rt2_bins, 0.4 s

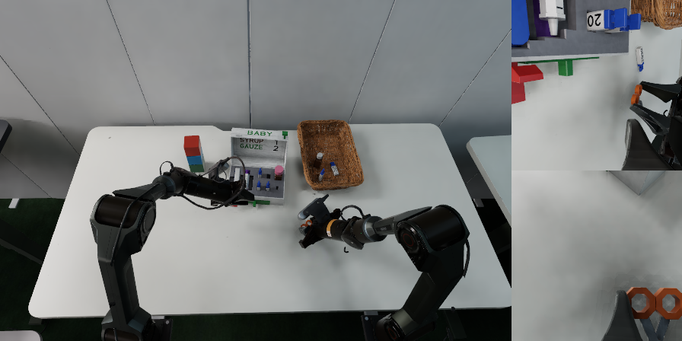R 306 -140 39, 44 38 -82, 63 -78 -2, 43. L 359 50 124, 6 -81 -58, -8 -58 81, 24. Camera -89 43 963, 55 -2 -84, -2 -100 1

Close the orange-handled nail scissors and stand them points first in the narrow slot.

0 151 161 142 155 109 146 171 128 128 128 128 128 128 193
